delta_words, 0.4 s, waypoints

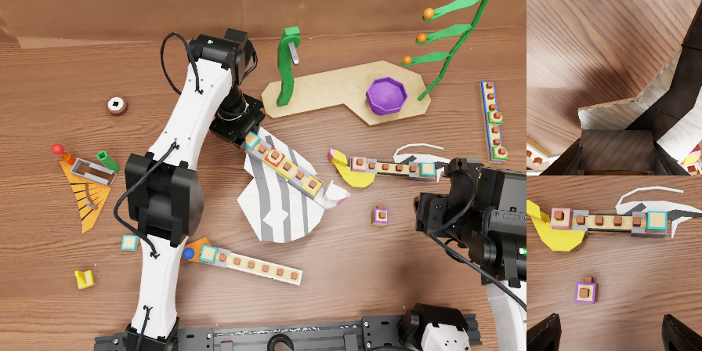R 314 696 198, -2 85 53, 100 4 -4, 63. L -37 760 358, 22 96 -18, 59 1 81, 38. Camera 888, 0 94 34, 100 0 0

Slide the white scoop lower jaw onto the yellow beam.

R right 15 down 17 near 12 tipnear 3 cw 5 tipright 2 open 1 L right 5 down 52 away 1 cw 10 tipright 1 close 38
